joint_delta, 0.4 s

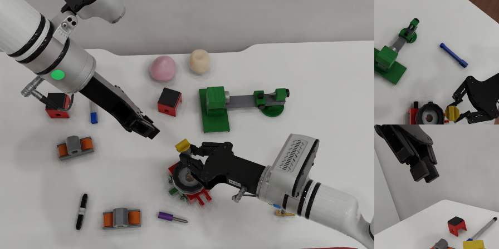R joints 8 102 -135 -82 -38 -19 75, 341 19 184, 49 82 -28, 81 -55 -20, 18. L joints -74 -62 155 66 37 67 -143, 346 85 292, -13 -54 -83, -81 -42 40, 18. Camera 95 37 796, 45 -2 -90, -5 -100 0

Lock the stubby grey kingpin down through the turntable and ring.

R467536564565507375381482 L500500500500500500500501
